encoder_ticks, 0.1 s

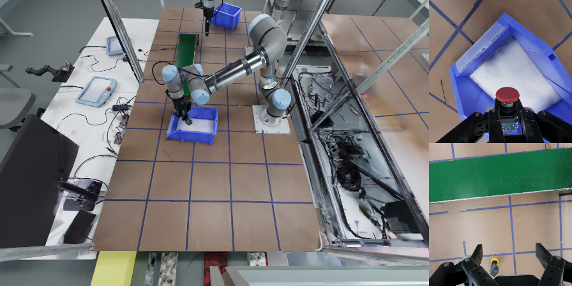R joints 94 -92 99 -102 -91 7, 483 -208 288, 5 -1 -100, -6 -100 0, 87. L joints -71 -113 -88 -73 99 65, 604 487 157, -13 12 -98, -70 -71 1, 30. Camera 446 1133 1019, -3 -48 -88, -100 -1 4
3120,1002,3179,888,1013,2133,87,1239,765,1044,1218,3172,2784,30

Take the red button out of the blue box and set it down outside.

3120,1002,3179,888,1013,2133,87,1234,775,1074,1181,3171,2780,0
